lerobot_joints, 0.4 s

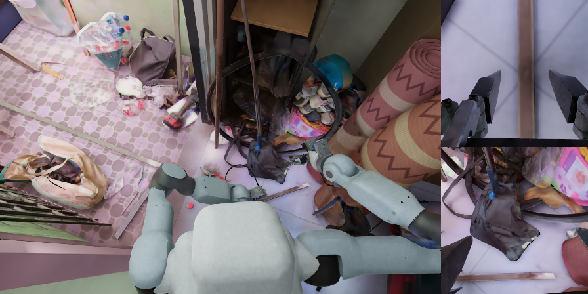R joints -46 -7 -11 125 96 -30 18, 420 -345 441, 54 12 -83, 27 -96 3, 101. L joints 5 -86 94 -78 -77 25 -17, 290 -183 121, 11 -41 -90, -97 -24 0, 48. Camera 25 22 1514, 39 -1 -92, -8 -100 -2
{"right_j1.pos": -45.9, "right_j2.pos": -7.5, "right_j3.pos": -11.0, "right_j4.pos": 124.6, "right_j5.pos": 96.0, "right_j6.pos": -29.6, "right_j7.pos": 18.2, "right_grip.pos": 100, "left_j1.pos": 5.2, "left_j2.pos": -86.4, "left_j3.pos": 94.1, "left_j4.pos": -77.6, "left_j5.pos": -77.2, "left_j6.pos": 24.9, "left_j7.pos": -17.3, "left_grip.pos": 48}

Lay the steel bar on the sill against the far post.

{"right_j1.pos": -45.9, "right_j2.pos": -7.5, "right_j3.pos": -11.0, "right_j4.pos": 124.6, "right_j5.pos": 96.0, "right_j6.pos": -29.6, "right_j7.pos": 18.2, "right_grip.pos": 100, "left_j1.pos": 9.0, "left_j2.pos": -88.6, "left_j3.pos": 93.9, "left_j4.pos": -71.2, "left_j5.pos": -74.2, "left_j6.pos": 24.3, "left_j7.pos": -15.0, "left_grip.pos": 42}
